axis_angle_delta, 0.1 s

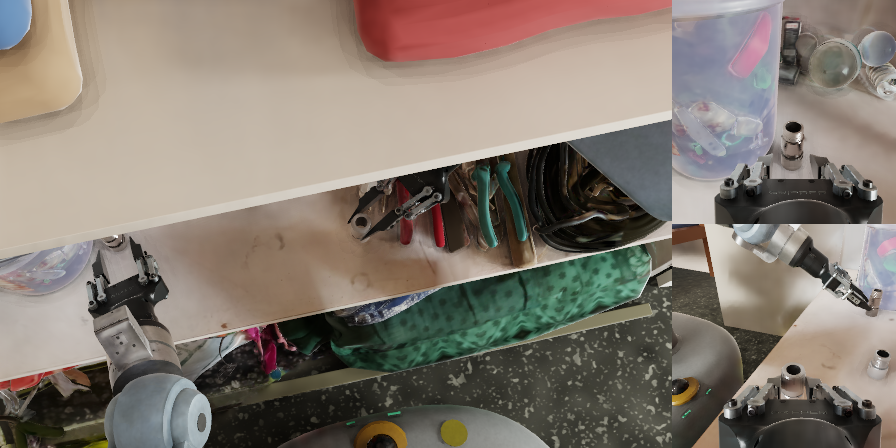R 397 -35 61, -36 79 -50, 91 41 0, 26. L 445 278 27, 81 18 -55, 22 -97 0, 41. Camera 136 55 1003, 28 -6 -96, -22 -98 0

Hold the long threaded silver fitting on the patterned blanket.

right position: 0.0 0.0 0.0; rotation: -0.42 -0.47 0.78 0.1; gripper: 0.0
left position: 1.4 0.2 -0.9; rotation: -0.52 -0.81 -0.28 0.1; gripper: 4.2
